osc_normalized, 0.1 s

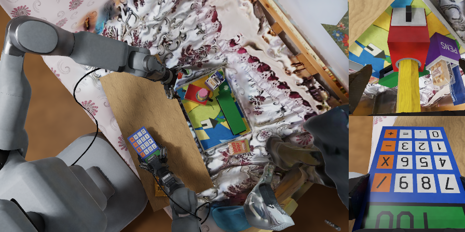R 284 -17 155, 1 81 -59, 100 -5 -5, 88. L 574 81 164, 32 -49 -81, 83 56 -1, 99. Camera 438 -45 1390, 2 5 -100, 78 -63 -1

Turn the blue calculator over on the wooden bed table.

[0.002, -0.022, 0.056, 0.038, 0.072, -0.058, 0.07, -0.039, 0.040, 0.059, -0.091, 0.013, 0.027, -1.00]
